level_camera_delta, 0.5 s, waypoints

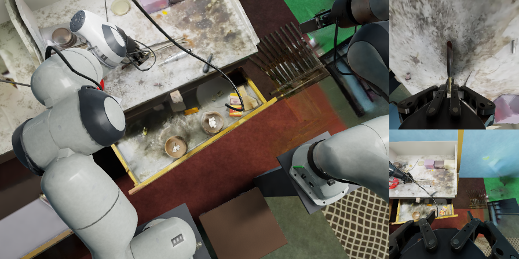R 325 637 470, -19 89 42, 90 -2 44, 88. L -203 999 573, 38 90 20, -47 1 88, 9. Camera 1021, 0 97 25, 100 0 0

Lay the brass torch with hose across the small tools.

L499499506499500503519
